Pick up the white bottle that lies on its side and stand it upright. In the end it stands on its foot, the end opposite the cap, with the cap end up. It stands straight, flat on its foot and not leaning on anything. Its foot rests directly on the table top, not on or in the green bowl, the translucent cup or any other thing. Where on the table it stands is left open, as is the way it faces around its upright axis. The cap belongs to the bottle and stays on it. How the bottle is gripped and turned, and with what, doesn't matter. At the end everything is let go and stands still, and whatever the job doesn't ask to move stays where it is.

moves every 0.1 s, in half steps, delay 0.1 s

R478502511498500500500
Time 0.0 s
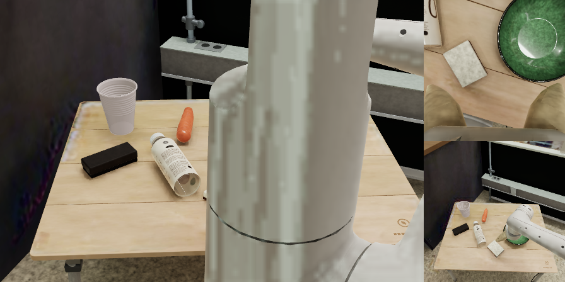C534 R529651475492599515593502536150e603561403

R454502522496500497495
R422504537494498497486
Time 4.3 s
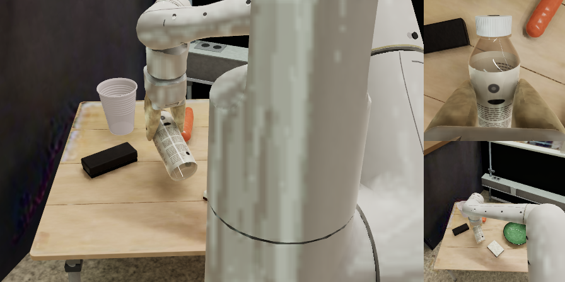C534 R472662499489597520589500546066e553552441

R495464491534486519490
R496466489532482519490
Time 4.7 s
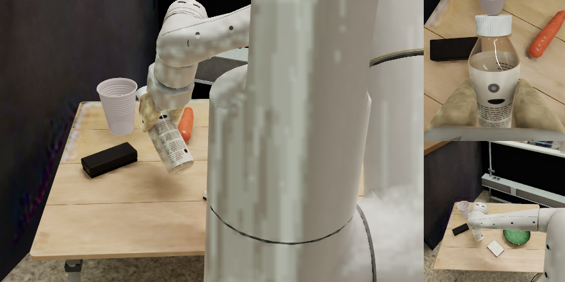C534 R469655497472587540582500557066e564546432

R499478492529480522490
R503482492527480522490
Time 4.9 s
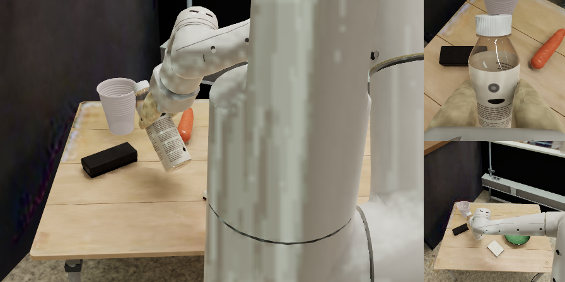C534 R468652497461579547577500564066e569546429

R507488495525480524490
R509494495525480524490
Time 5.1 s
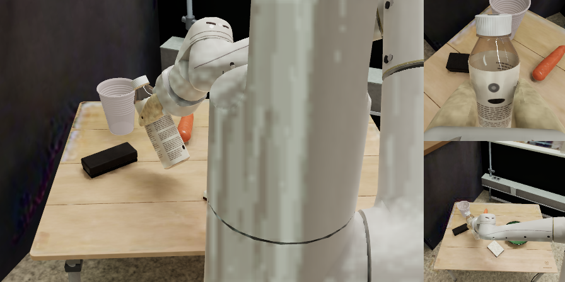C534 R467649496450570551571500570066e576548426

R515502496525484526490
R515504496522484529490
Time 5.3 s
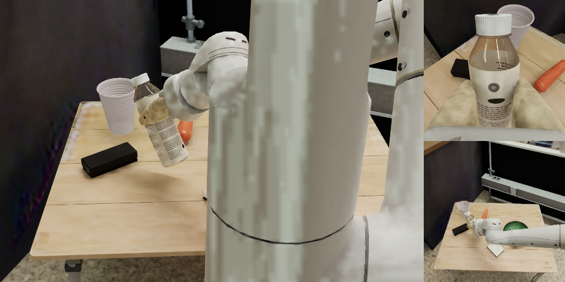C534 R468648496440559554566499575065e584555424

R520510499520484529490
R523510505522486531490
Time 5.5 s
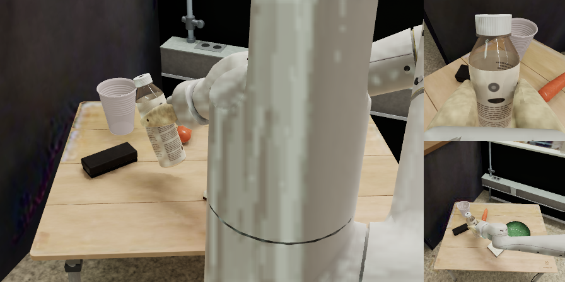C534 R469649495430548553560499580065e592567422

R525514508521490533490
R529516510519494535490
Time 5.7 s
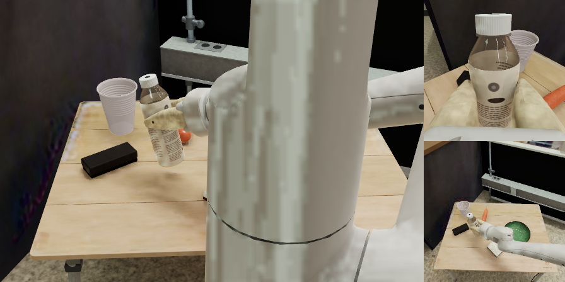C534 R470649496423535553556498583065e601582419

R525514510514498528490
R521512509511502522490
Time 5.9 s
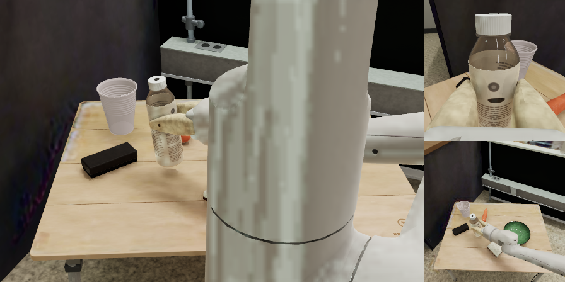C534 R473651497419523554555500584065e606596415

R510504503506500511490
R506504501
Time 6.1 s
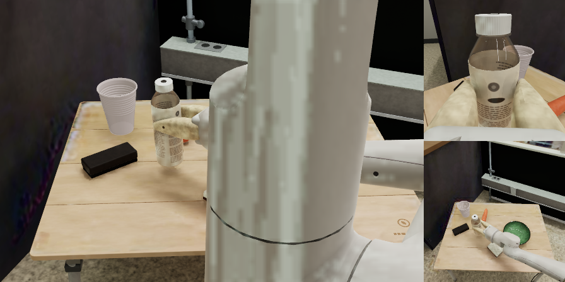C534 R474652497418518554555500584065e608603413

R504498503
hold
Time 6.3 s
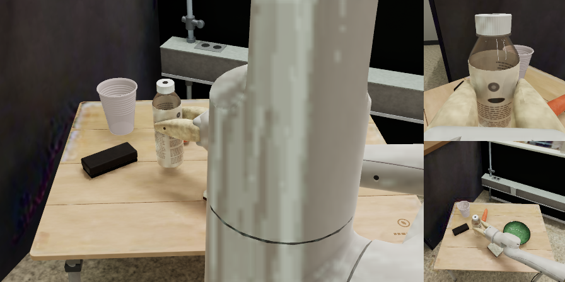C534 R474651497418517554555500584065e608604413

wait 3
R502516500
R502530500
R500534500
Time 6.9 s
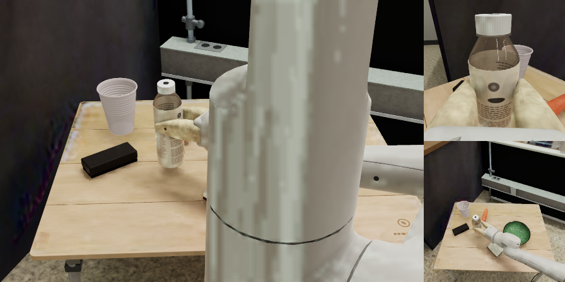C534 R474654497418517554555500584065e609605413

R498528500
R498522498
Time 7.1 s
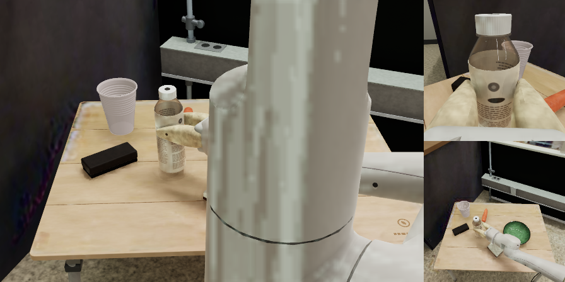C534 R474657497418517554555500583065e609608413

R496518497
R498510500500500500536
